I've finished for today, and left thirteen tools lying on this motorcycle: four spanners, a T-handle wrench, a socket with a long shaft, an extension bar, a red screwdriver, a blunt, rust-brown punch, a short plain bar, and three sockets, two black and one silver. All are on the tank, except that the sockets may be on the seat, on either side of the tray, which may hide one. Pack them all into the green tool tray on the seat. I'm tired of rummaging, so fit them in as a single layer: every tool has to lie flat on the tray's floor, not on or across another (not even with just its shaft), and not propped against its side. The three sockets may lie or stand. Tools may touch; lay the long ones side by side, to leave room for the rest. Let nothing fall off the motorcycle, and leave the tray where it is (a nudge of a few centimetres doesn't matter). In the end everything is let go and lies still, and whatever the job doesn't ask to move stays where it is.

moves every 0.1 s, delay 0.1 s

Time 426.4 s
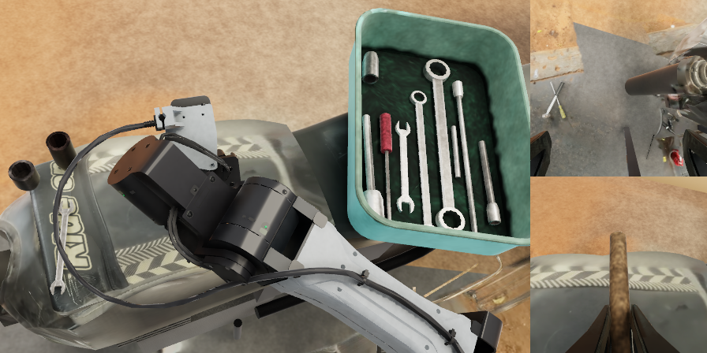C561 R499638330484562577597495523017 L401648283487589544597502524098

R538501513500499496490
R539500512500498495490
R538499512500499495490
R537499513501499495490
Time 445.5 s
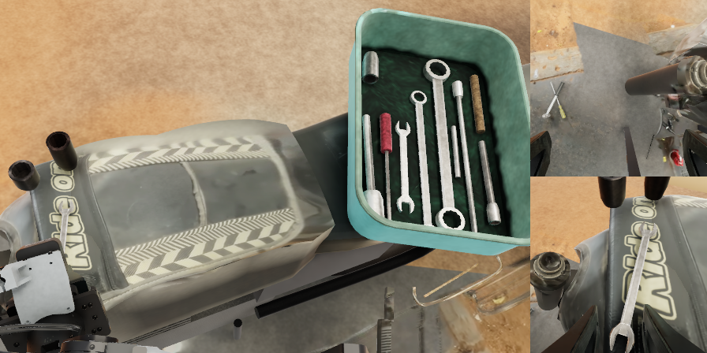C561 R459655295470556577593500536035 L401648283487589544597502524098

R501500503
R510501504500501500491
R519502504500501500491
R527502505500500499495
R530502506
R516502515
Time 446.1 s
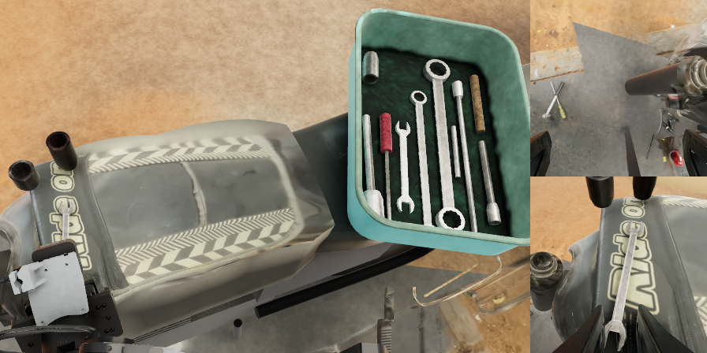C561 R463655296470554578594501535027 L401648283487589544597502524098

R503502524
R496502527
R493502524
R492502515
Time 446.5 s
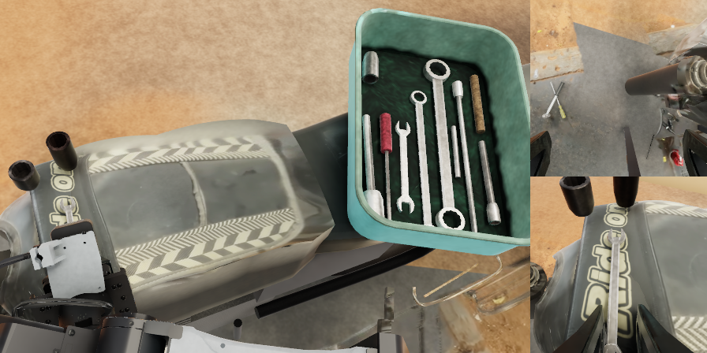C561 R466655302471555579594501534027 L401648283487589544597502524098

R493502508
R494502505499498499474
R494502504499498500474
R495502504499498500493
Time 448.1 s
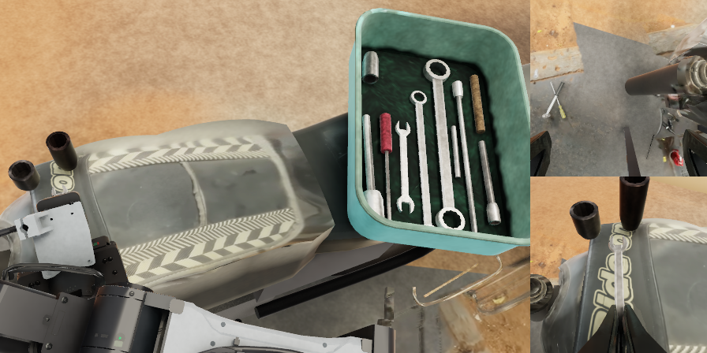C561 R464649306470557576593500537007 L401648283487589544597502524098

R504491501
R504491501
R503492501
R503493501
R503493501
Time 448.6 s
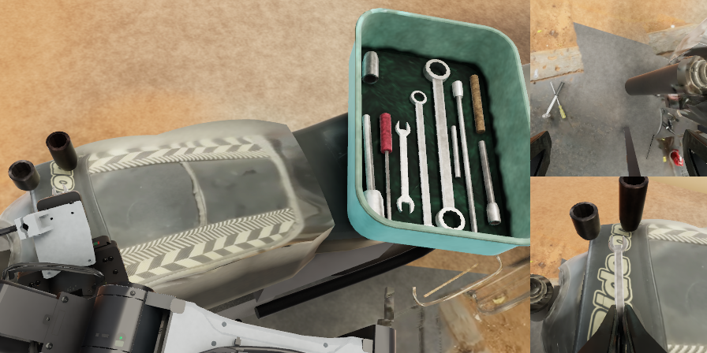C561 R464648306470557576593500537007 L401648283487589544597502524098

R503495501
R502496500
R502496500
R502497500
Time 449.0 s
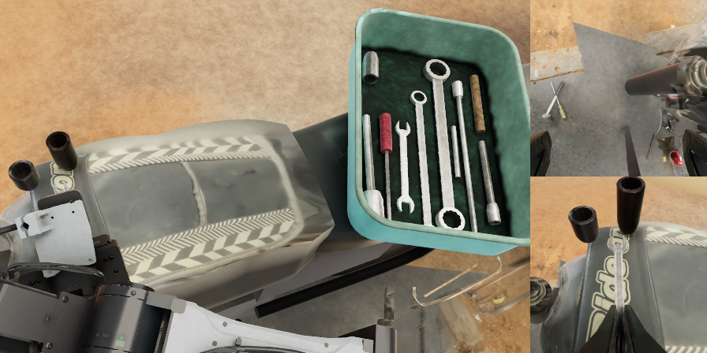C561 R464648306470556577593500536007 L401648283487589544597502524098

R501497500
R501497499
R501497499
R501497499
R501497500
R501497500
R501498500
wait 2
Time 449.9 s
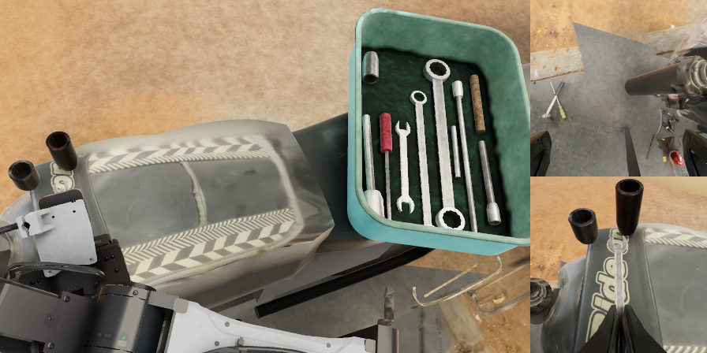C561 R464647306470556577593500536007 L401648283487589544597502524098

hold
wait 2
R510502507
R521502514500501500494
R532503521500502499494
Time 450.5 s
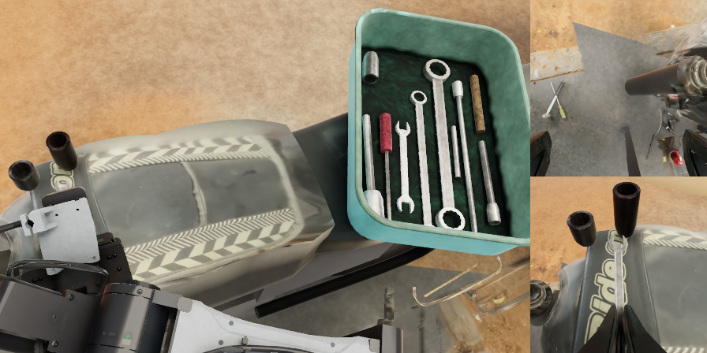C561 R466647307470555578594502535007 L401648283487589544597502524098

R535504522499502498494
R530508519499500496494
R528511518498499496494
R529513519498499495494
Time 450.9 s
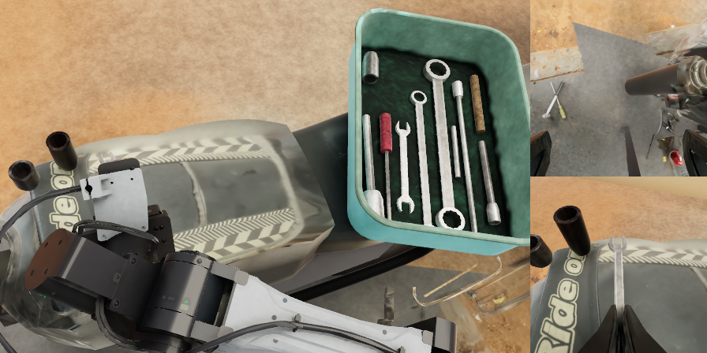C561 R478644316473554580595503530007 L401648283487589544597502524098

R529513519498499496494
R529511519498499496494
R529511519497499496494
R527512519497499496494
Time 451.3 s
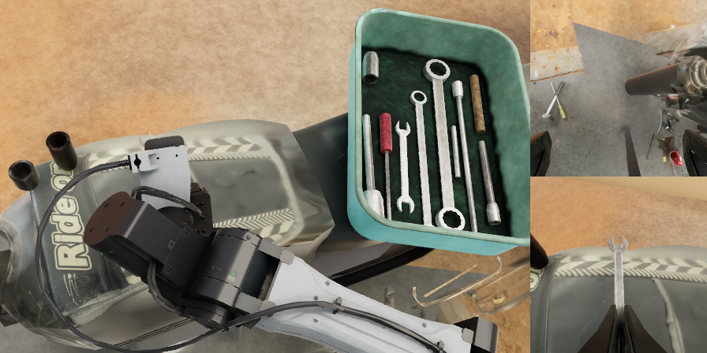C561 R490645325477554581596502526007 L401648283487589544597502524098

R527513519497500497494
R528514519497499497494
R527514519497499497494
R527513519497499496494
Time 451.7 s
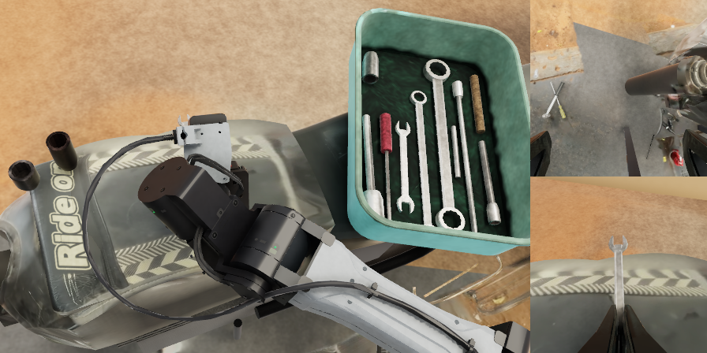C561 R501645333481554582598502521007 L401648283487589544597502524098

R526513519497499496494
R525514519497499497494
R526514520497499497494
R526513520496499497494
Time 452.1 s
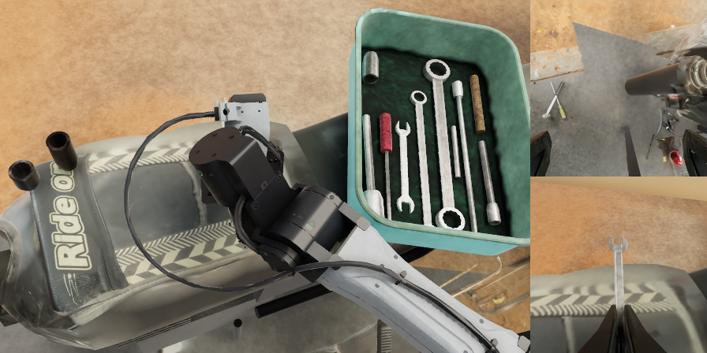C561 R513645341485554583599502516007 L401648283487589544597502524098

R525513519496499497494
R524513520497499498494
R525514521497499498494
R525514520496499498494
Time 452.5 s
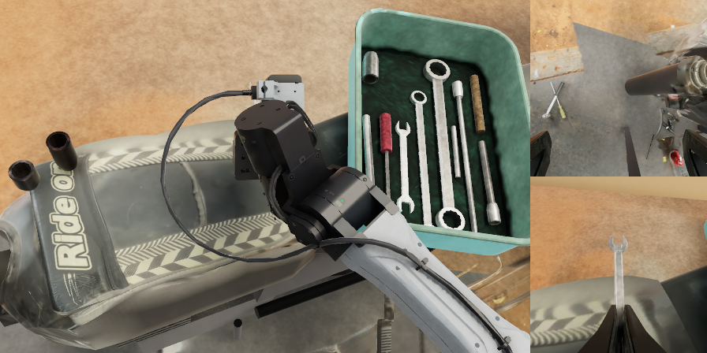C561 R524645350490555583599501511007 L401648283487589544597502524098

R525514520496499498494
R524513521496499499494
R523514521497498499494
R523514523497498499494
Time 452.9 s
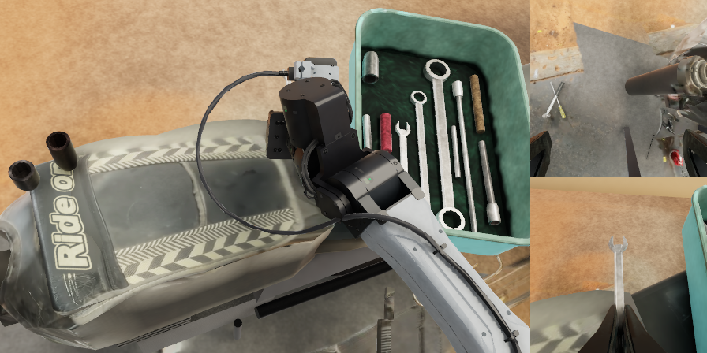C561 R536645358495555583600501505007 L401648283487589544597502524098

R523516524496498498494
R522518524495498498494
R521518527495499499495
R521517530496499499494
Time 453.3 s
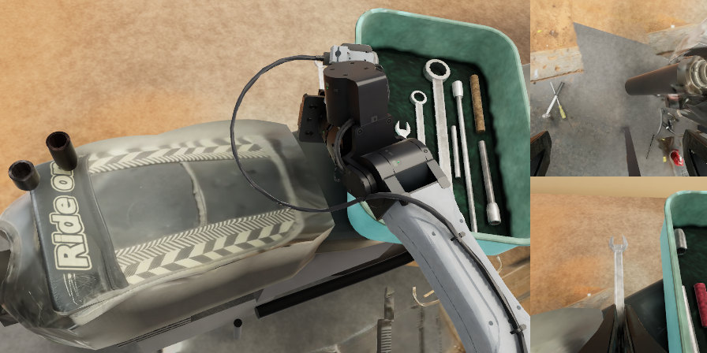C561 R548646364500555583600500500007 L401648283487589544597502524098

R519512530497498500494
R521510530498498500494
R522509532498498500495
R521510531497498500495
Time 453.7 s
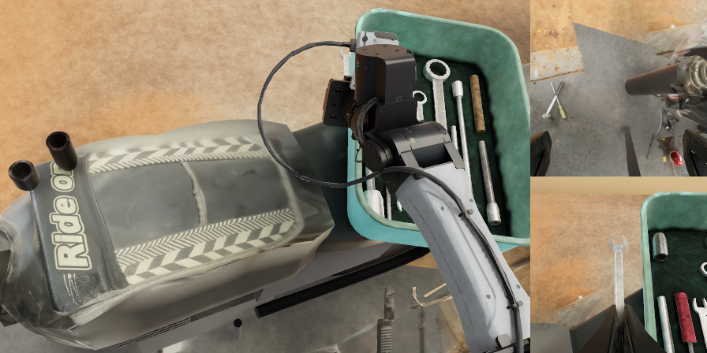C561 R559647372504556582600500495007 L401648283487589544597502524098

R521511532497498500495
R522512532497498501495
R522513531497498501495
R523514531497498501495
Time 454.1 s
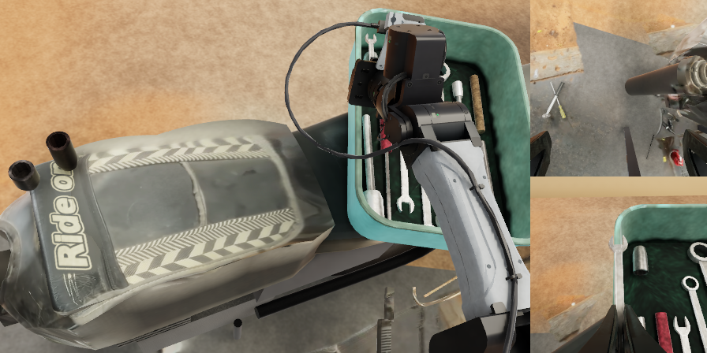C561 R570646381508556582600499491007 L401648283487589544597502524098

R523515531497497500495
R523515531497497500495
R523519531496497501495
R524523531496497501494
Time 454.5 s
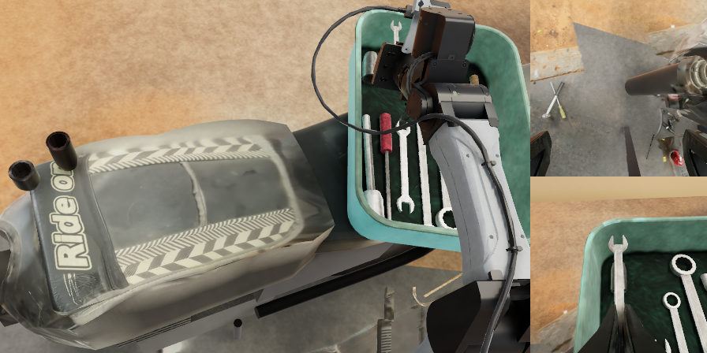C561 R581646389512556582599499487007 L401648283487589544597502524098

R522525530496497501494
R519535527496497501494
R515542526497497501494
R512545524497496501494
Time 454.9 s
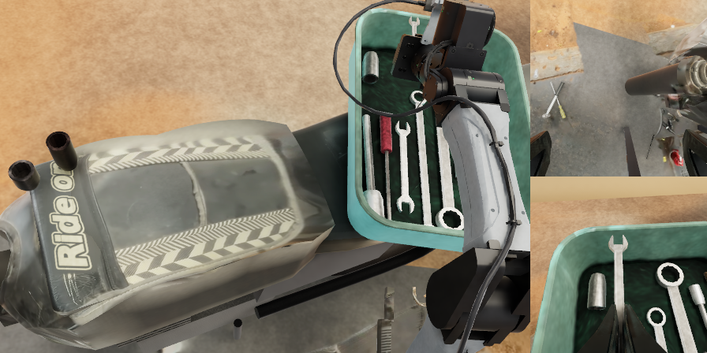C561 R591650397514556582599499484007 L401648283487589544597502524098

R508558518495496502494
R504570514493496502494
R500574511491495502494
R497571508491495502494
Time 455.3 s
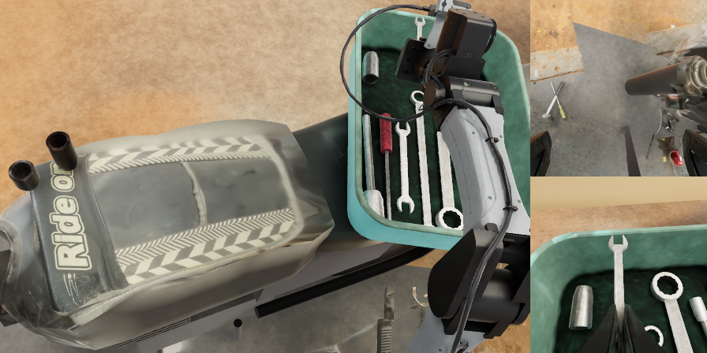C561 R596658401515553584599499483007 L401648283487589544597502524098

R496562505493495502494
R495555503494496502494
R494551503493496502494
R494545503493496502494
